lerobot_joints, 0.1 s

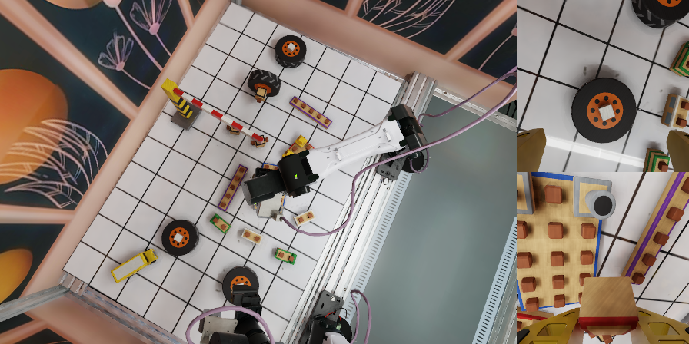R joints 46 121 106 -62 11 -67, 341 8 111, 29 2 -96, 88 38 28, 31. L joints 11 64 58 -56 7 -11, 263 336 180, 47 -2 -88, 30 -94 18, 78. Camera 302 123 924, 8 -16 -98, -89 -46 0
{"right_j1.pos": 46.1, "right_j2.pos": 121.0, "right_j3.pos": 106.1, "right_j4.pos": -61.9, "right_j5.pos": 11.5, "right_j6.pos": -67.3, "right_grip.pos": 33, "left_j1.pos": 10.6, "left_j2.pos": 64.5, "left_j3.pos": 57.9, "left_j4.pos": -56.3, "left_j5.pos": 6.6, "left_j6.pos": -11.2, "left_grip.pos": 84}

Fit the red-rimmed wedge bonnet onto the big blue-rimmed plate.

{"right_j1.pos": 44.9, "right_j2.pos": 131.1, "right_j3.pos": 118.4, "right_j4.pos": -83.8, "right_j5.pos": 12.1, "right_j6.pos": -58.3, "right_grip.pos": 20, "left_j1.pos": 15.5, "left_j2.pos": 56.0, "left_j3.pos": 52.1, "left_j4.pos": -51.8, "left_j5.pos": -0.2, "left_j6.pos": -0.5, "left_grip.pos": 86}
